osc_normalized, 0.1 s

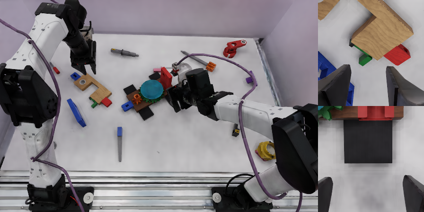R 366 -100 51, 59 39 -70, 56 -83 0, 64. L 449 258 126, 17 -1 -98, 10 -99 3, 34. Camera -2 3 704, 46 -3 -89, 0 -100 3

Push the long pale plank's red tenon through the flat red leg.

[0.000, 0.000, 0.000, 0.000, 0.000, 0.000, -0.49, 0.006, 0.008, -0.019, 0.003, -0.004, 0.112, 0.24]
